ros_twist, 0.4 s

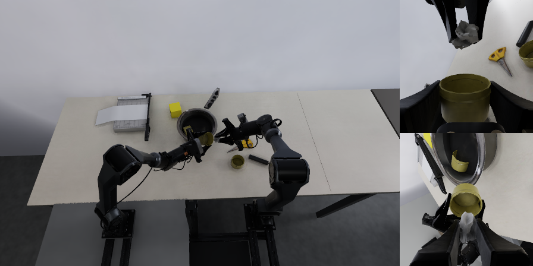R 300 -144 197, 20 76 -61, -47 -47 -75, 22. L 321 -86 152, 55 -80 -24, -67 -25 -70, 61. Camera -191 -31 1031, 53 -3 -85, -5 -100 0

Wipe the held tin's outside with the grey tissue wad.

right_twist: {linear: {x: -0.001, y: 0.002, z: -0.002}, angular: {x: 0.01, y: 0.00, z: 0.01}}
right_gripper: {position: 0.000}
left_twist: {linear: {x: 0.000, y: 0.000, z: 0.000}, angular: {x: 0.00, y: 0.00, z: 0.00}}
left_gripper: {position: 0.021}
